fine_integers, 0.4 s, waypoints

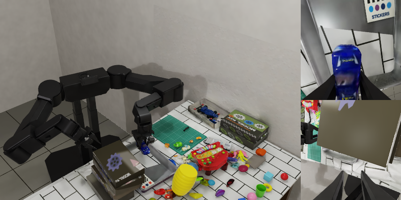R 515 -81 156, 22 64 -74, 28 -77 -58, 29. L 554 147 84, 15 -11 -98, 1 -99 11, 34. Base. Camera 1677 -374 1225, -74 37 -56, 45 89 0
51470,-8140,15560,-24297,-2584,-4029,2868,55382,14741,8441,30230,267,2347,3434,0,0,0

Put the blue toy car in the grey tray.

51479,-8128,15559,-24211,-2469,-3937,2992,54702,12284,6441,30060,-1530,2234,2804,-37,-6,5
